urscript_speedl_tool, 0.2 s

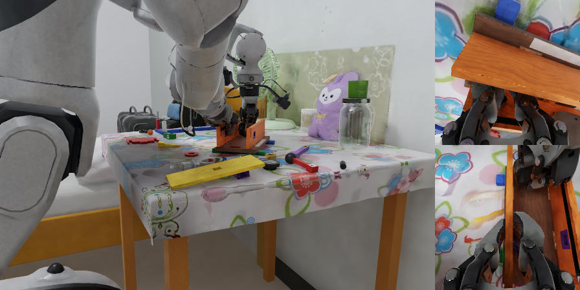R 26 142 936, 27 49 83, 95 -1 -31, 8. L 93 175 1003, 1 100 0, 7 0 -100, 0. Camera 207, 0 20 98, 100 0 0

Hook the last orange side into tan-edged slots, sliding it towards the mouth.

speedl(in_tool([-0.004, -0.001, 0.008, 0.00, 0.00, 0.00]), a=5) # right
rq_move(255) # right
speedl(in_tool([-0.001, -0.001, 0.008, -0.01, 0.01, 0.00]), a=5) # left
rq_move(255) # left
